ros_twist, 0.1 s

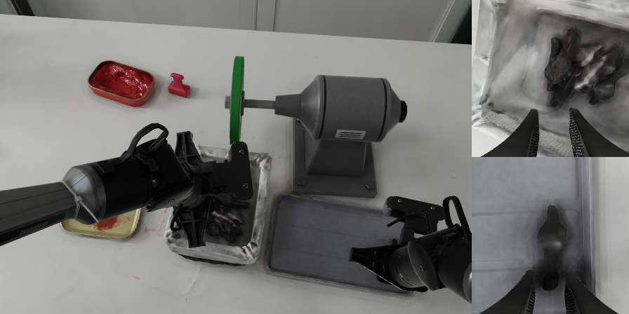R 250 -267 20, 23 -5 -97, -15 -99 1, 22. L 318 49 97, 39 -10 -92, -91 -22 -36, 24. Camera 1 -38 724, 53 6 -85, 10 -99 0

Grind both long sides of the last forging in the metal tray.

right_twist: {linear: {x: -0.001, y: -0.001, z: -0.006}, angular: {x: 0.00, y: 0.00, z: 0.00}}
right_gripper: {position: 0.023}
left_twist: {linear: {x: 0.039, y: 0.007, z: 0.050}, angular: {x: -0.06, y: 0.07, z: -0.07}}
left_gripper: {position: 0.024}
